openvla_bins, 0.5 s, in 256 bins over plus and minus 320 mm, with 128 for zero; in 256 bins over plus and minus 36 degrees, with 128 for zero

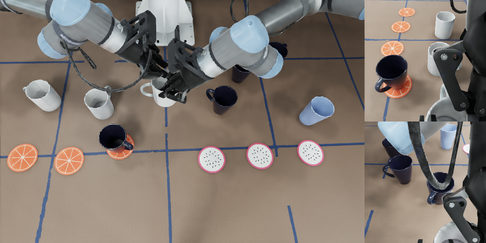R -54 -158 704, 60 28 74, 6 92 -39, 34. L -57 -85 691, -68 32 66, -5 -92 40, 11. Camera 808, 5 -40 -92

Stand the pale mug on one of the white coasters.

121 145 112 102 129 125 97 151 154 129 129 119 108 0
